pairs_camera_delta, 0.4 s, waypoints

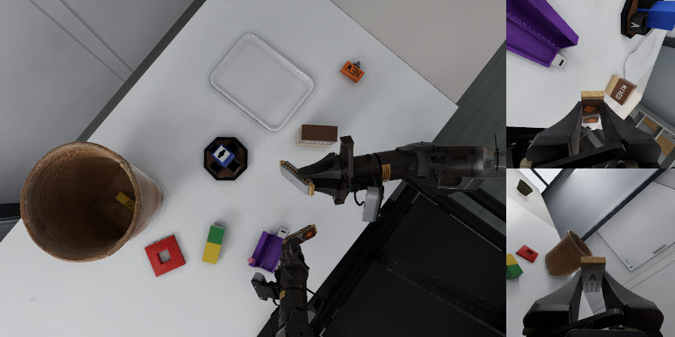R 100 20 617, -99 15 -2, -9 -71 -70, 26. L 99 187 796, 10 -62 77, -28 -77 -58, 26. Camera 938, 0 -7 -100

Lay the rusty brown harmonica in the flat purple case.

R: position x=+0 y=+0 z=+0 rotation rx=-0.1 ry=+0.0 rz=+0.1 grip=-26 | L: position x=-25 y=+41 z=+27 rotation rx=-10.2 ry=+15.6 rz=-20.1 grip=-26
